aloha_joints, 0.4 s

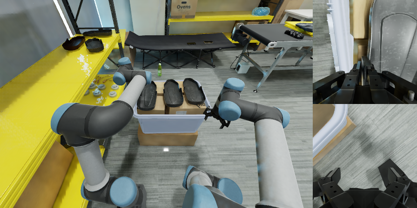R joints -204 -116 116 -89 -89 17, 331 -244 607, -1 2 -100, -65 -76 -1, 85. L joints -188 -72 82 -101 -103 -7, 628 240 570, -2 -22 -97, -3 -97 22, 9. Camera -120 77 1240, 69 3 -72, 2 -100 -2
[-3.281, -1.251, 1.425, -1.760, -1.796, -0.115, 0.10, -3.557, -2.029, 2.026, -1.553, -1.552, 0.291, 1.00]

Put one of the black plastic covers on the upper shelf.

[-3.269, -1.287, 1.296, -1.601, -1.794, -0.141, 0.00, -3.557, -2.029, 2.026, -1.553, -1.552, 0.291, 1.00]
